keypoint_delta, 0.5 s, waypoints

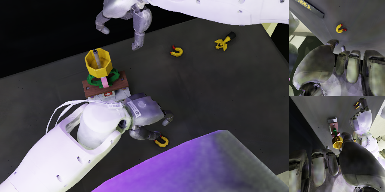R -48 514 365, -3 99 -11, 80 -4 -60, 70, tips -38 -55 204, -36 -136 202, -14 -76 99, 6 -79 90, 22 -88 79. L 47 707 192, 33 94 -9, 57 -12 81, 21, tips -43 81 195, -40 109 194, -18 73 100, 1 74 93, 22 80 85. Camera 789, 0 93 38, 100 0 0

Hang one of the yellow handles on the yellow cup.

R500500500496500503503500497t500500500i500500500 L516528494472511481457501481t500501500i500499500r500500500
